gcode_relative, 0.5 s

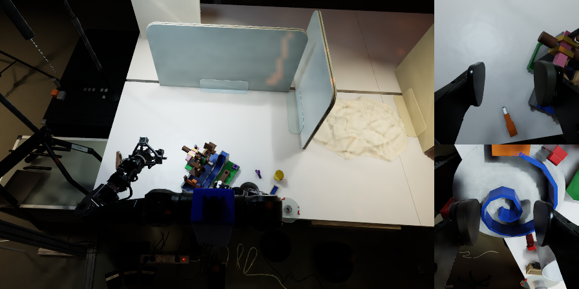R 155 -19 48, 0 0 -100, 95 -32 0, 57. L 319 270 238, 67 -19 -71, -10 -98 17, 53. Camera -200 -13 1278, 48 1 -88, 4 -100 1

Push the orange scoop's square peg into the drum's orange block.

T1 G91 G1 X0.7 Y0.2 Z-4.6 A-0.1 B-0.3 C0.2 S29.1
T2 G91 G1 X0.0 Y0.0 Z0.0 A0.0 B0.0 C0.0 S52.5
